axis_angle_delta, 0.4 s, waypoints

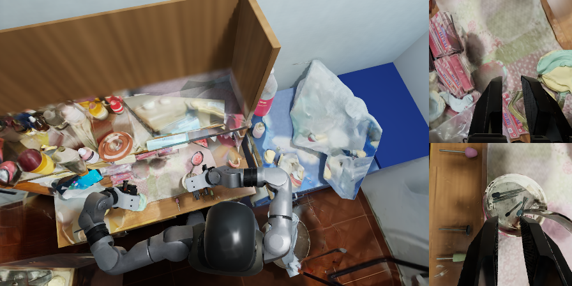R 196 121 81, -6 54 -84, 90 39 19, 17. L 143 336 120, 38 -36 -85, -90 9 -43, 15. Camera 45 49 1081, 30 1 -95, 9 -100 1

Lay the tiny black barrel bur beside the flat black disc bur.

right position: 0.2 0.1 0.5; rotation: -0.12 0.50 -0.86 47.7; gripper: 1.6
left position: 0.0 0.0 0.0; rotation: 0.17 -0.83 -0.53 0.1; gripper: 1.6
